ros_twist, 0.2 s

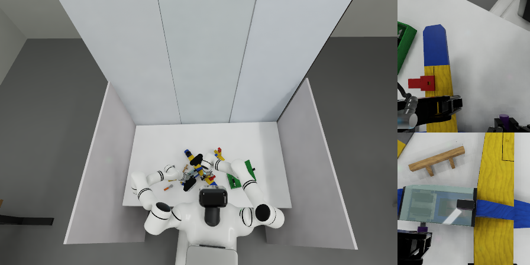R 307 13 69, 0 -1 -100, 66 -76 1, 48. L 274 111 53, 5 -33 -94, -60 74 -30, 12. Camera -90 41 1522, 46 2 -89, 0 -100 -2

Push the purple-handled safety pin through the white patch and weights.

right_twist: {linear: {x: 0.000, y: 0.000, z: 0.000}, angular: {x: 0.00, y: 0.00, z: 0.00}}
right_gripper: {position: 0.004}
left_twist: {linear: {x: 0.000, y: 0.006, z: -0.002}, angular: {x: -0.01, y: -0.02, z: -0.01}}
left_gripper: {position: 0.027}
